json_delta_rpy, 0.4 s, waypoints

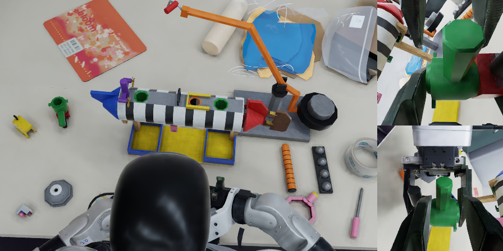R 176 -15 131, 28 90 -34, 57 12 81, 28. L 210 -13 96, 47 -86 -19, -57 -14 -81, 56. Camera -101 -28 893, 50 1 -87, 3 -100 0

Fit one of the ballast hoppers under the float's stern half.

{"right": {"position": {"x": 3.2, "y": 12.2, "z": -5.5}, "rotation": {"roll": -0.3, "pitch": 0.0, "yaw": -0.1}, "grip": 0.34}, "left": {"position": {"x": 0.1, "y": 0.1, "z": 0.1}, "rotation": {"roll": 0.0, "pitch": -0.1, "yaw": 0.0}, "grip": 0.60}}
